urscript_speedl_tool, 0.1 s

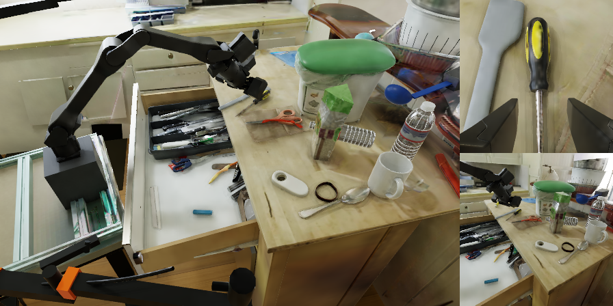R 64 506 877, 47 73 50, 73 0 -68, 31. Camera 587, 0 68 74, 100 1 0

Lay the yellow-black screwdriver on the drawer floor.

speedl(in_tool([0.002, -0.008, 0.018, 0.00, 0.00, 0.00]), a=5)
rq_move(160)
